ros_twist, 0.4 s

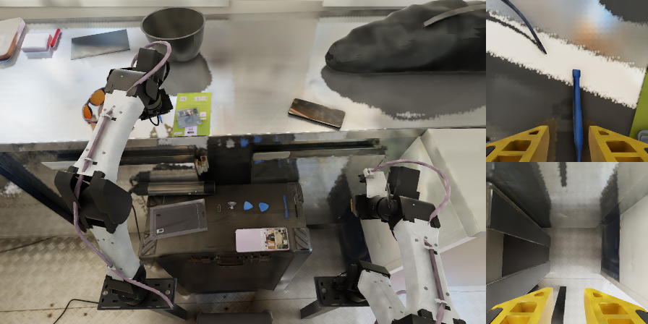R 214 -343 131, 50 2 -86, 4 -100 0, 21. L 458 271 278, 54 23 -81, 41 -91 1, 27. Camera -126 15 859, 56 -1 -83, -1 -100 1

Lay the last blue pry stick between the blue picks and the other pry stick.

right_twist: {linear: {x: 0.000, y: 0.000, z: 0.000}, angular: {x: 0.00, y: 0.00, z: 0.00}}
right_gripper: {position: 0.020}
left_twist: {linear: {x: 0.016, y: -0.001, z: -0.031}, angular: {x: 0.00, y: 0.06, z: 0.01}}
left_gripper: {position: 0.027}
